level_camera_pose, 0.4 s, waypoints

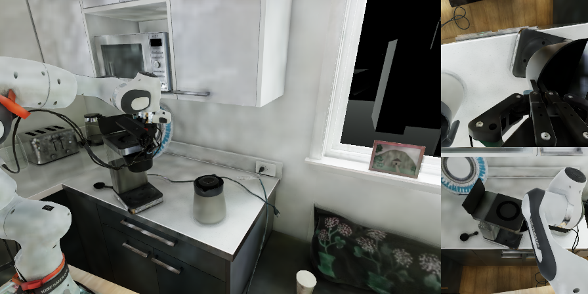R -320 394 910, -19 97 15, -78 -25 58, 5. Camera 693, -1 37 93, 100 1 0
R420599478481597515422475558005

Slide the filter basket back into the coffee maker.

R417597482479596516424473559000
